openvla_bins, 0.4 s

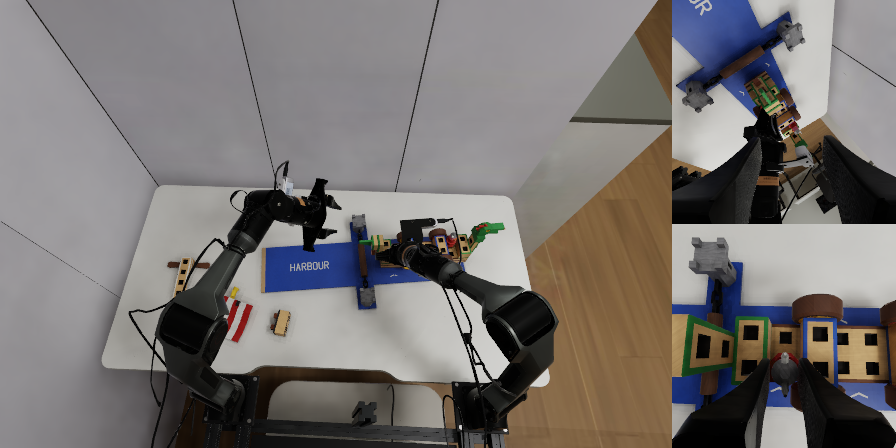R 179 76 1077, -7 -3 100, 100 -6 7, 22. L -7 -12 924, 57 11 81, 19 -98 0, 49. Camera 1089, 0 -48 -88

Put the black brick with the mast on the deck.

129 128 128 128 128 128 86 128 128 128 128 128 128 126
